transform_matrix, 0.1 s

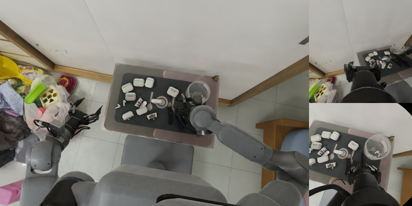R 356 -102 40, 25 8 -97, 29 -96 -1, 25. L 294 336 189, 78 -19 -60, -24 -97 -1, 88. Camera 158 34 1023, 21 4 -98, 16 -99 0
right matrix: 0.923 0.294 0.247 0.356 0.282 -0.956 0.081 -0.102 0.260 -0.005 -0.966 0.040; gripper: 0.025
left matrix: 0.578 -0.242 0.780 0.294 -0.151 -0.970 -0.189 0.336 0.802 -0.009 -0.597 0.189; gripper: 0.088

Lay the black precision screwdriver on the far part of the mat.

right matrix: 0.921 0.303 0.246 0.366 0.292 -0.953 0.083 -0.100 0.260 -0.005 -0.966 0.019; gripper: 0.024
